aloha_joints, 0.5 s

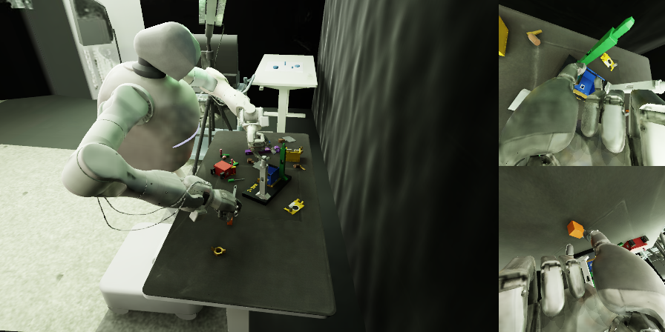R joints 50 -83 4 117 -112 -9 -20, 328 -241 53, 7 24 -97, -100 8 -5, 34, tips -53 -73 197, -51 -115 196, -28 -80 96, -7 -84 89, 10 -90 78. L joints 63 -49 12 94 132 -39 6, 485 82 135, 83 -41 -38, -50 -85 -18, 31, tips -44 74 195, -43 113 195, -26 77 97, -6 79 93, 13 85 83. Camera 473 -1095 816, -6 84 -53, 100 7 0
[1.105, -0.856, 0.212, 1.633, 2.306, -0.688, 0.105, 0.32, -0.044, 0.074, 0.195, -0.043, 0.113, 0.195, -0.026, 0.077, 0.097, -0.006, 0.079, 0.093, 0.013, 0.085, 0.083, 0.878, -1.452, 0.072, 2.048, -1.953, -0.157, -0.357, 0.36, -0.053, -0.073, 0.197, -0.051, -0.115, 0.196, -0.028, -0.080, 0.096, -0.007, -0.084, 0.089, 0.010, -0.090, 0.078]

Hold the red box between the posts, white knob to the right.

[0.727, -1.176, 0.273, 2.041, 2.353, -0.682, 0.167, 0.34, -0.044, 0.074, 0.195, -0.042, 0.112, 0.194, -0.026, 0.077, 0.097, -0.006, 0.079, 0.093, 0.013, 0.085, 0.083, 0.878, -1.451, 0.072, 2.048, -1.953, -0.156, -0.357, 0.39, -0.053, -0.073, 0.197, -0.051, -0.115, 0.196, -0.028, -0.080, 0.096, -0.007, -0.084, 0.089, 0.010, -0.090, 0.078]
